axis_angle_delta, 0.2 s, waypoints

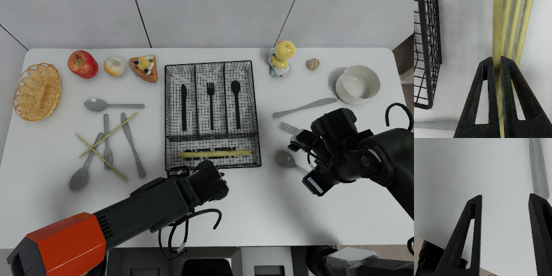R 220 -266 97, 0 0 -100, 63 -78 0, 26. L 200 50 57, 23 -2 -97, -97 -12 -23, 3. Camera 147 1 699, 27 -1 -96, -2 -100 1

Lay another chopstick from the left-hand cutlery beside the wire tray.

right position: 0.1 0.0 0.1; rotation: 0.34 -0.88 -0.33 0.2; gripper: 2.6
left position: -1.8 -2.0 -3.6; rotation: 0.28 -0.35 -0.89 5.5; gripper: 0.0
